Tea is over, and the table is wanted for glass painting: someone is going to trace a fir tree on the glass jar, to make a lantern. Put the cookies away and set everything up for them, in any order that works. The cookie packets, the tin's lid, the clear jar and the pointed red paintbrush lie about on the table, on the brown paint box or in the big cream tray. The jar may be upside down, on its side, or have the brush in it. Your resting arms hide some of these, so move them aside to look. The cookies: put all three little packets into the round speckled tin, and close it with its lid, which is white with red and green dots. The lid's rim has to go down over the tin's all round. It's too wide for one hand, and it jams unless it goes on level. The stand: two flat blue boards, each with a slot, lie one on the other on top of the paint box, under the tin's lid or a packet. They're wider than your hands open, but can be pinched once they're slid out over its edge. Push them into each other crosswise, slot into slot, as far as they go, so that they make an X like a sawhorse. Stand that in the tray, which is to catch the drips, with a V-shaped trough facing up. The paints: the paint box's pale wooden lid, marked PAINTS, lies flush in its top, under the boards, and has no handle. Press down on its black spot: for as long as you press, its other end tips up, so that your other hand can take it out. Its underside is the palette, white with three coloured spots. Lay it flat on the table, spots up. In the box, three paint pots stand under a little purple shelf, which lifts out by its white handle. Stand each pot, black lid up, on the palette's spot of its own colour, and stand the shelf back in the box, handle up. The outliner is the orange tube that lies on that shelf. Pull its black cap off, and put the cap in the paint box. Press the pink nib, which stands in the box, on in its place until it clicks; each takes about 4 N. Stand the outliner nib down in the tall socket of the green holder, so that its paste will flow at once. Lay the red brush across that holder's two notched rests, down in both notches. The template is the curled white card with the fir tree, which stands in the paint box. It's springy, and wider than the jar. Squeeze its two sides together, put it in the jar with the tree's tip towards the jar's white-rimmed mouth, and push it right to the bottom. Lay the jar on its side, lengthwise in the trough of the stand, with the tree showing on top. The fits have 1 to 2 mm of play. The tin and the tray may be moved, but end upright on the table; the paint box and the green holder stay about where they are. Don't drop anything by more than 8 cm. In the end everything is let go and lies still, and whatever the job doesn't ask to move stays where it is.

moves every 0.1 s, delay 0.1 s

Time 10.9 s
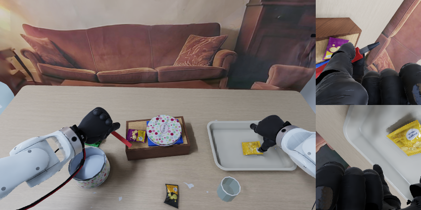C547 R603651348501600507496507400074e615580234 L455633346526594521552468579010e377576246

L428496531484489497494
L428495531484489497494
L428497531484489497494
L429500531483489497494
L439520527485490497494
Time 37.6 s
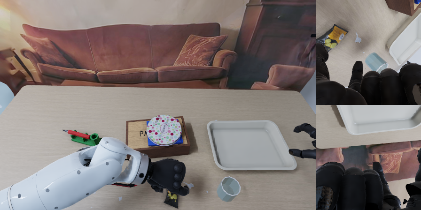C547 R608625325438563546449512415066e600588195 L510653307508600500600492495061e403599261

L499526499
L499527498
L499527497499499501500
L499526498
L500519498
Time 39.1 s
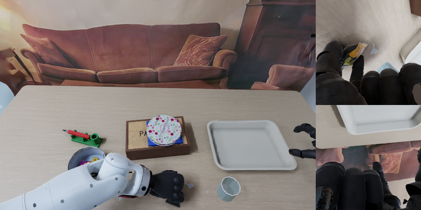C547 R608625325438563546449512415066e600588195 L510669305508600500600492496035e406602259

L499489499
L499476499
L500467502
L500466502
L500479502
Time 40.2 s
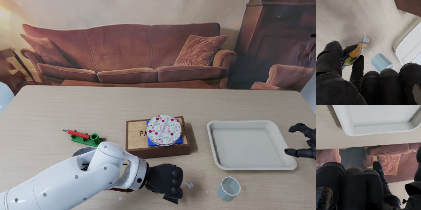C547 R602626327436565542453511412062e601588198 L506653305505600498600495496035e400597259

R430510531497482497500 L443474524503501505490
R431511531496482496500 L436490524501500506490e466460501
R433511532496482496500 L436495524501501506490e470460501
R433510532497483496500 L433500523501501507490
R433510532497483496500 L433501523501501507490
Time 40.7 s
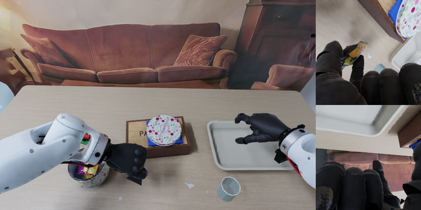C547 R565633344432572515486506401060e606592224 L474643316495600501600505493034e385580260

R431510532497483497500 L433501524501500506490
R432509533497483497500 L434500524501500506490
R432509533497483496500 L433501523500500507490
R434509533498483496500 L434500523500500506490
R460505520499490498500 L454514517500500504490
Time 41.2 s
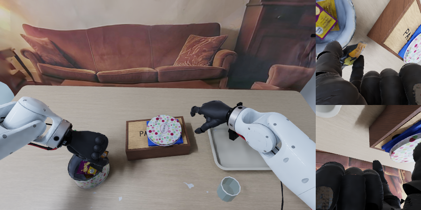C547 R535638358435576492513501401060e596600248 L444643326486599502598514490034e379571258

R488501508 L473528510
R502501501 L492537500
L496539498
L500524499499500501521
L499509500499499501521
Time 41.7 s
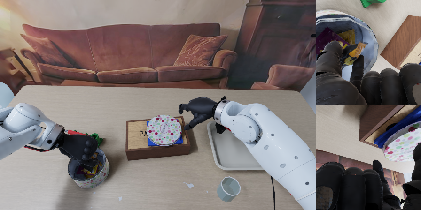C547 R528639361436576488519500402060e591601256 L435656330483599502598517490034e381572261

L499500502500499500517
hold
hold
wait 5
R500500505500495500500 L501481500
R499500509500490500500 L501462500
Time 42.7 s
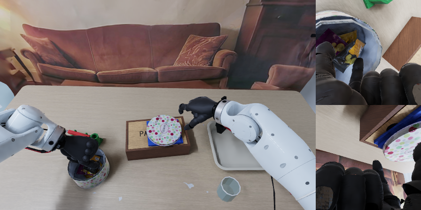C547 R528639361437577487520500402060e591601256 L435656330483598501598517491049e381573260

R500499509500494500500 L519455511509499493510
R500500504 L537460518516497486510
L551473520518491479506
L556481523519486475500
L552490521515480473500
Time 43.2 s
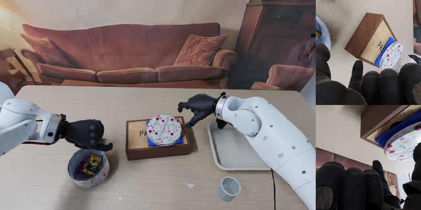C547 R528639364439577483527500404060e590599260 L450638340504597523600495503058e379572255

L548494520511477472500
L538498517504473473500
L532499515499472473500
L524500512494471474500
L519501510490471475500
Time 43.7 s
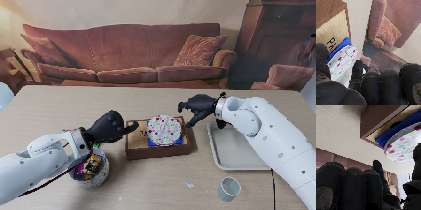C547 R528639364439577483527500404060e590599260 L469634351532584544574449544058e385587250

L515500507485472476500
L513500505482473477500
L511500501480474478500
L511501498477475478500
L512503494475478479500
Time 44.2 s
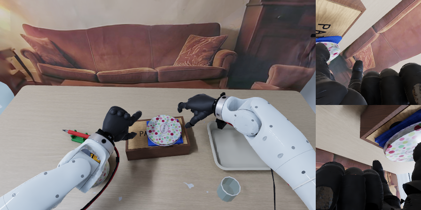C547 R528639364438577483527500404060e590599260 L475635355544581538517451585058e396600247

L513504492474479480500
L513507489472480480500
L514507488471481479500
L508502494484490488500
L504496501497497497500
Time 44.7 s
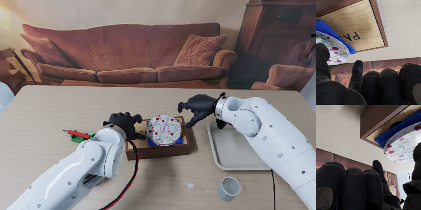C547 R528639364438577483527500404060e590599260 L480640350561577518474498597058e408608248

L500498501e504502498
hold
hold
hold
hold
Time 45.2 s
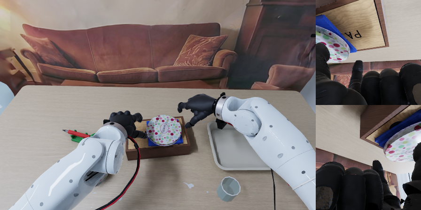C547 R528639364438577483527500404060e590600260 L480639350561577518473499596058e410609248

R499508500 L503508499
R499514499 L505514500
R500517498 L505518500
R500513499 L504515499
R500507499 L503510499
R498505499 L504507500
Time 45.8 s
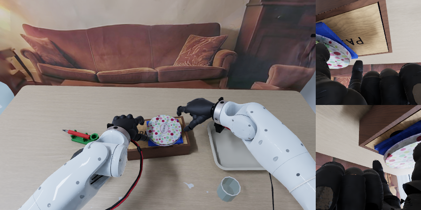C547 R527644363438577483527500404060e589601260 L482645351562577518472499596058e413610247

R497505499 L505506500
R496506499 L506506501
R497506499 L506506501
R496505499 L506506502
R498504499 L504504501500501500500
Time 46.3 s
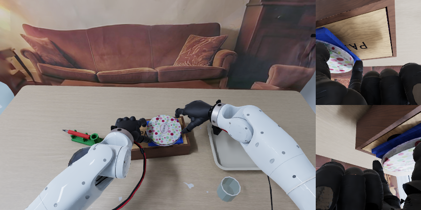C547 R526647363438577483527500404060e588601260 L484648351562577518473500596058e414611247

R499502499 L502502501
hold
hold
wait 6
R497501499 L502500500
R497501499 L503500500
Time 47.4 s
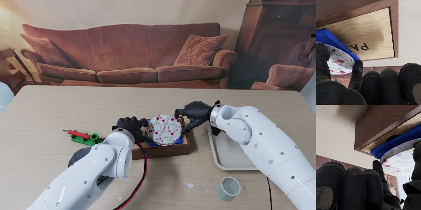C547 R525647363438577483527500404060e587602260 L485648351562577518473500596058e415611247

R496501498 L503500500
R496501498 L503500499
R496501498 L503500499
R496501498 L502500499
R497501498 L502500499
R497501498 L502500498
R491488495 L496487496
R485474492 L489474494
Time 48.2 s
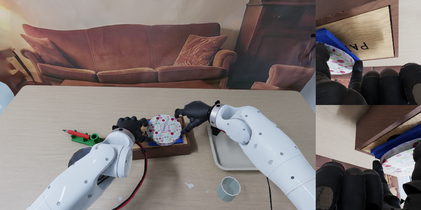C547 R525647363439577483526500404060e587602259 L485648351561577517473500596058e414611247

R474475489500500502500 L479476491
R466485486 L472486489501501499500
R469496485 L474497489
R469498486501500500500 L473498490501501500500
R466498486501502500500 L472498488
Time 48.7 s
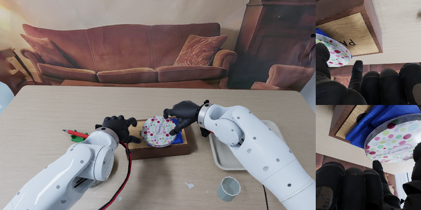C547 R512641356438577484525500403060e584605257 L474641346563576516476500597058e404607241

R466498484 L473500490
R467498485 L474499490500501501500
R466498485 L472499488
R467498485500500501500 L474499490
R467498485 L475500490500501500500
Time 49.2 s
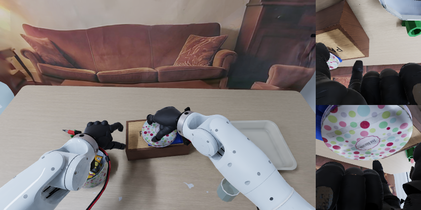C547 R496641349438577485524500403060e578608255 L461641341562577515477500597058e395602234

R465499485500501500500 L472499488
R467498485 L473499490
R467498485500501500500 L475499489
R465499485 L472499488501501500500
R466498485 L474500490
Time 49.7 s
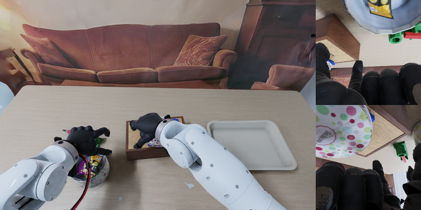C547 R481641343438577486521500402060e570612254 L449641335563576514479500598058e387595226

R468499486500500501500 L474500490
R466500486 L473500488500501501500
R468501485500501500500 L475500489
R469501485 L475500489500501501500
R467501485 L474499488
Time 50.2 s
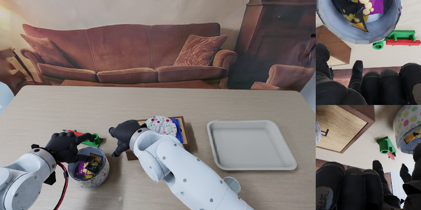C547 R464641335437577488520500402060e560614254 L437642330563576513480500598058e381586219

R468500485 L474500490500501501500
R474504489499501500500 L479504491e498491488
R479507492 L483507493e500496490
R481507492 L487507495
R485505495 L491505496
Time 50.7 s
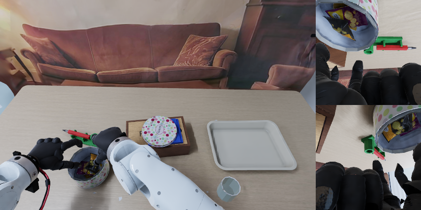C547 R451643329437577488519499402060e550614253 L428643326563576512482500598058e378580213

R488506497 L494505498
R491507498 L497506498
R493507498 L499507499
R493506499 L500507499
R492506499 L500506499
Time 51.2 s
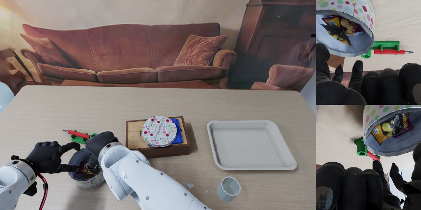C547 R445646327437577487519499402060e546614252 L426646324563577512481500598058e378579212

R492506499 L500505499
R496504499 L500503500
R498501500 L501501501
R497500501 L503500501
R496499501 L504500501
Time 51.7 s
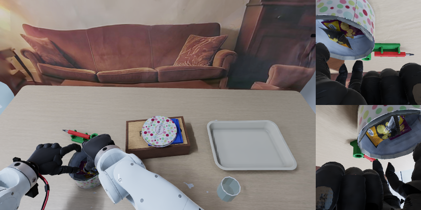C547 R443648326437577487519499402060e544614252 L426648324563577512481500598058e379580212

R498499502 L503499501
R500499502e505500502 L502499501
R500499503e505500501
R501499503
R501499503
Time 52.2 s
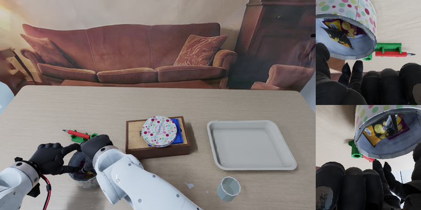C547 R442648326437577487519499402060e544614253 L427648324563577512481500598058e379581212

R501498502
R501498503
R501498503
R501499503
R501499503
R501499502
R501499502
R501499503
R501499503
R501499503
R501499502
R501499502
R501499502
R501499502
R501499502
R500499502
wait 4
R515489503 L485489497
R531478506 L470479494
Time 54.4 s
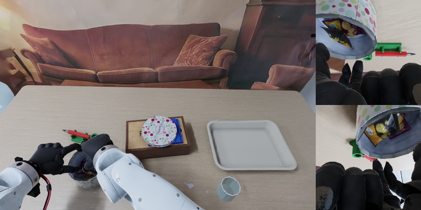C547 R443647327437577487519499402060e548614253 L426647324564576511481501598058e379581213

R545471514506494505500 L490479507501501499500
R549470518512486510500 L520485518501502498500
R561478525514482515500 L547491526501503496500
R566482528515479518500 L558495530501503495500
R572492532511485516500 L564497531501504495500
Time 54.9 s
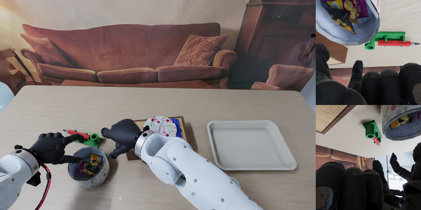C547 R468633335426564482543524413060e570611253 L436641332567574510484501599058e380584220

R572498533506491513500 L562497532502503495500
R570502531501500506500 L562497532501503495500
R570504531497507501500 L562499531501503496500
R567505527491515495500 L562498532501503496500
R568509526486521490500 L562499531500503495500
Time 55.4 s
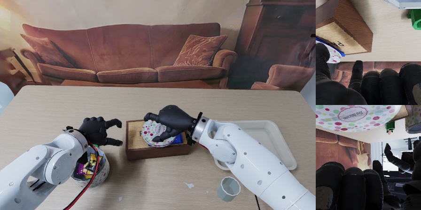C547 R499633348419556482540530413060e587605254 L464640346572569508489500599058e393600235

R564514521482524488500 L536499520500501497500
R562519521479526487500 L511500507
R535512510487515492500 L497503501
R509501503497504498500 L499502500
R498499499 L499502500
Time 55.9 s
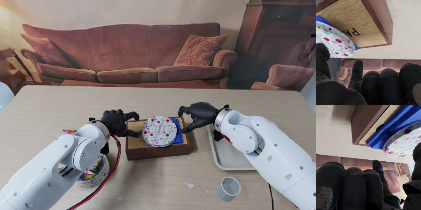C547 R526640358426567493509500400060e593601251 L476639352574566507491500600058e403606244

hold
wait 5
R498509499 L501509501
R497516499 L502517501
R498520499 L503519500
R500512500 L501512499
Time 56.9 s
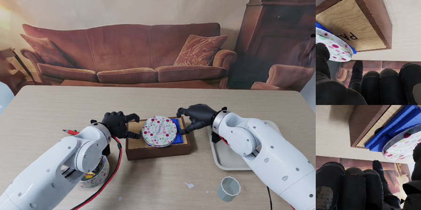C547 R524643358426566493510500400060e592602251 L476643353574567508490500600058e404606244

R499509500 L502509500
R498508500 L503508500
R497509499 L504509500
R498508499 L503508500
R499506500 L503506500
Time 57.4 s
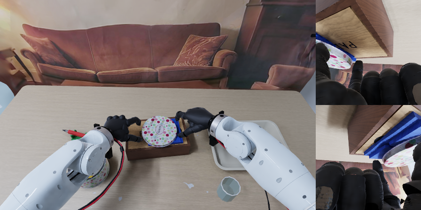C547 R523647358426566493509500400060e591603251 L477648353574567507490500600058e405608244

R497504500 L505503501
R495503500 L507501501
R494502500 L507500501
R497501500 L503499501
R500500501
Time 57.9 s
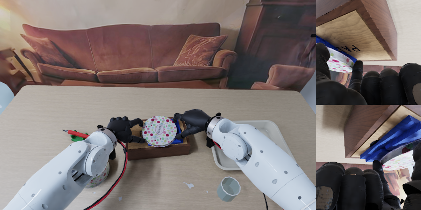C547 R521649357426566493510500400060e589604251 L480650353574567507490500600058e407608245

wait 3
R499500501 L502499501
L502500500
hold
hold
R495500499 L507500500
R493500499 L509500500
R493499498 L508500499
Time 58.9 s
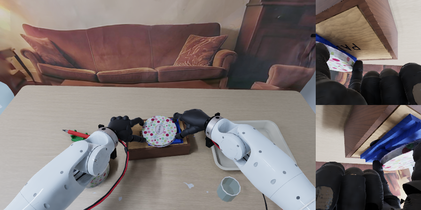C547 R521649358426567494509500400060e589604251 L480649354574567508489500599058e408609245

R493499497 L507500498
R493499497 L507500497
R493499497 L506500497
R493499497 L506500497
R494499497 L505500497
R494499497 L505500497
R494499497 L505500497
R495493497 L505494497
R495486497 L505487497
R495481498 L505481498
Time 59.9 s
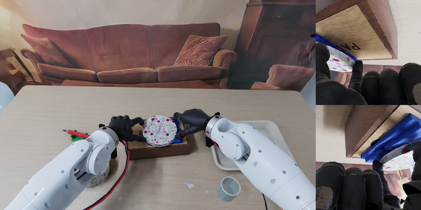C547 R521647358427567493508499400060e589604252 L480648353573568508489500599058e408608246

R495479499 L505479499
R495486498 L505486499
R495493498 L505492499
R495497498 L505497498
R495497498 L505497498
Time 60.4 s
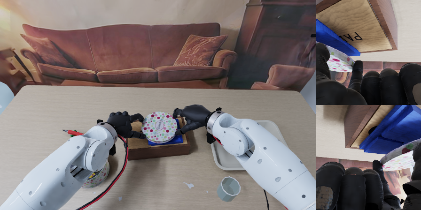C547 R521643358426567494508500400060e590604252 L480644354573567508489500599058e406607246

R495498498 L505497498
R495498498 L505497498
R495497498 L505497498
R495497498 L505497498
R495498498 L505497498
R495497498 L505497498
R495497498 L505497498
R495498498 L505497498
R482494491 L492494492
R468491485 L478491486
R472493487 L484494489
R473496486 L484497489
R468498483 L479497486500503499500
R465498482500499501500 L477499486
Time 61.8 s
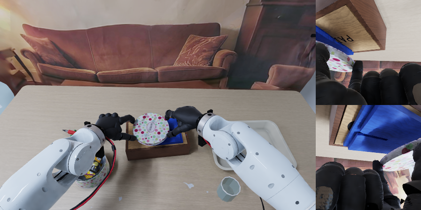C547 R511641353427568494508500400060e588605251 L470642350574567508490500599058e399605240

R465498482 L477499486
R463499480500500501500 L475499484500502499500
R466499481 L477499486
R466499480 L477499486500503500500
R464499479500500502500 L475498485501503499500
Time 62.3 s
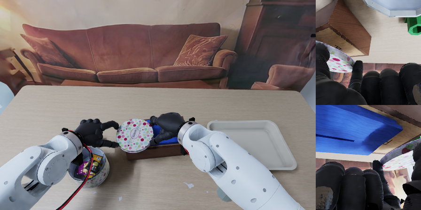C547 R497641347427568496506501400060e581609249 L456642344573568506492500600058e390598232

R466499480 L477499486
R466499480 L477500486500502500500
R463499480499499501500 L474499485
R466499481 L477499487500502499500
R466499480499500501500 L477499486500503499500
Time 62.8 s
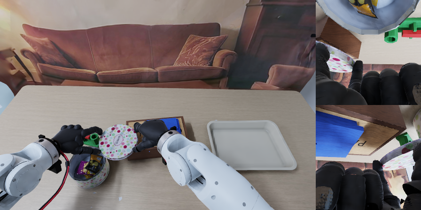C547 R482641339426567498503501400060e574613248 L442643337573568504494500600058e382589225

R463499478 L473499485
R466499479 L476501486
R467500480499499501500 L476501486499502500500
R465501479 L474499486
R467501480499499501500 L475500487
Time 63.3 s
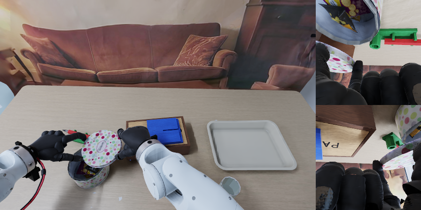C547 R468641332426567500501501400060e565615247 L428643331573568502497500600058e377580220

R473504482 L480504489500502499500
R477507484 L485505491
R480507486499499501500 L488505493
R483506488 L491504495
R487506490 L494504496
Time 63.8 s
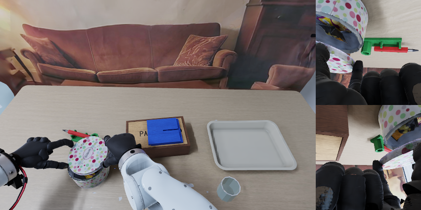C547 R458643327426567500500500400060e558616246 L418645327574568501498501600058e375575218

R489507492 L497504497
R491507493 L499504498
R491508493 L500504498
R491507493 L500504499
R491507492 L501504499
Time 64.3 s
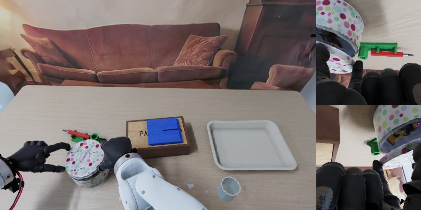C547 R455646326425567500500500400060e555617245 L415649326573568501498501600058e375575218

R493504493 L503501499
R495502494 L504499500
R495500494 L504497500
R495500494 L504497500
R495500494 L504497500
R495500494 L504497501
R495500494 L504497501
R495500494 L504497500
R495500494 L504497500
R495500494 L504497500
R495500495 L504497501
R495500495 L504497501
R495500495 L504497501
R495502495500499502500 L504497501501501501500
R495505495500499503500 L505498501501501502500
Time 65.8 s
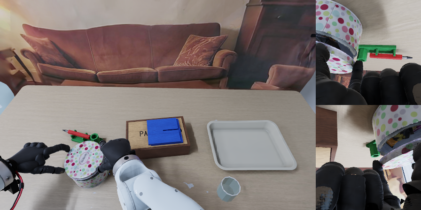C547 R454648326425567501500501400060e555617244 L414650325573568501498501600058e375576218

R496507495499499504500 L506498501501501502500
R496508495498498504500 L506498501501501502500
R496508495499498504500 L506498501500501502500
R496508495499498504500 L506497501500501502500
R496506495499499503500 L506497501
